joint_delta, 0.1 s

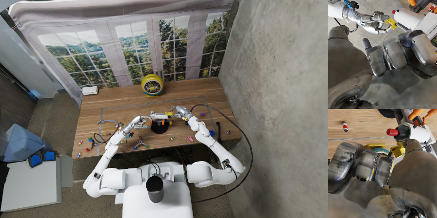R joints -58 -58 -9 -134 0 -32 18, 534 -132 226, 15 61 -78, -98 21 -2, 23, tips -36 -149 237, -35 -181 238, -11 -149 138, 8 -150 135, 27 -154 126. L joints 60 41 18 -100 -22 -34 -24, 427 33 289, -27 -96 -8, 96 -27 7, 34, tips -54 145 233, -53 187 233, -27 152 133, -6 155 129, 17 164 122. Camera -182 -35 1406, 55 -3 -84, -7 -100 -1

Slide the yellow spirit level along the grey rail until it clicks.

R503502494499498499500477r500500500 L500500500500500500500503t500501500i500499500
